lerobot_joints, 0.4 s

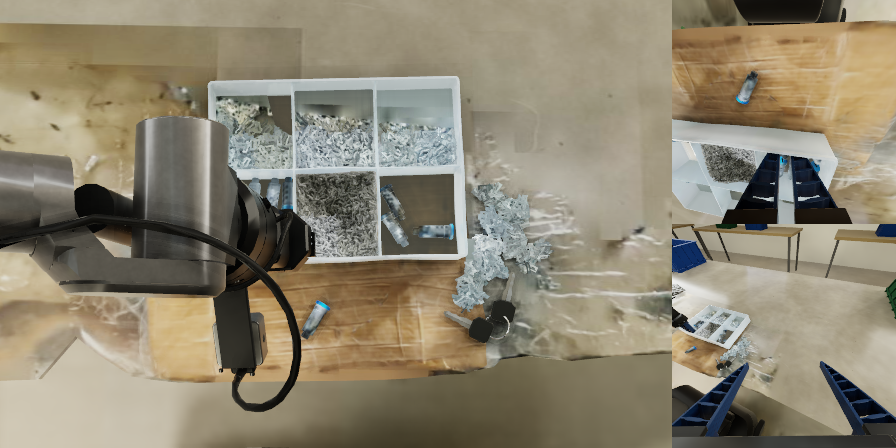R joints 50 -45 -71 -130 63 -66 51, 241 -413 239, 75 31 -59, 39 -92 0, 101. L joints -95 53 -97 -119 -98 -55 -3, 298 72 22, 1 -14 -99, -8 99 -14, 12. Camera 190 -2 893, 15 0 -99, 2 -100 0
{"right_j1.pos": 50.3, "right_j2.pos": -45.4, "right_j3.pos": -71.5, "right_j4.pos": -130.1, "right_j5.pos": 63.5, "right_j6.pos": -65.7, "right_j7.pos": 51.3, "right_grip.pos": 100, "left_j1.pos": -94.7, "left_j2.pos": 53.5, "left_j3.pos": -97.0, "left_j4.pos": -119.5, "left_j5.pos": -97.8, "left_j6.pos": -55.3, "left_j7.pos": -3.1, "left_grip.pos": 12}

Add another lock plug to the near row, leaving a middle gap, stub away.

{"right_j1.pos": 50.3, "right_j2.pos": -45.4, "right_j3.pos": -71.5, "right_j4.pos": -130.1, "right_j5.pos": 63.5, "right_j6.pos": -65.7, "right_j7.pos": 51.3, "right_grip.pos": 100, "left_j1.pos": -94.8, "left_j2.pos": 52.5, "left_j3.pos": -96.9, "left_j4.pos": -118.6, "left_j5.pos": -97.5, "left_j6.pos": -55.4, "left_j7.pos": -3.1, "left_grip.pos": 27}
